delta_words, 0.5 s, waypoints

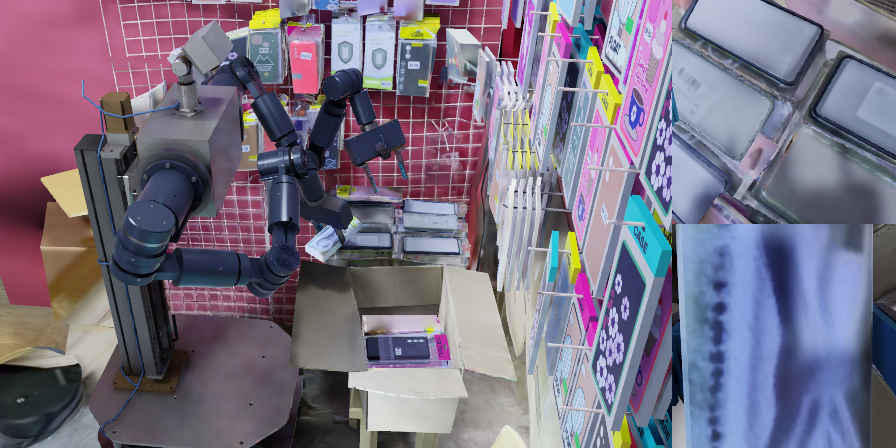R -10 1124 1582, 25 93 26, 84 -7 -54, 58. L 152 1050 1747, 36 87 -34, -87 17 -47, 92. Camera 2016, 0 56 83, 100 0 0

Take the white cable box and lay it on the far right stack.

R close 16 L left 52 up 3 near 76 tipaway 5 cw 34 tipright 1
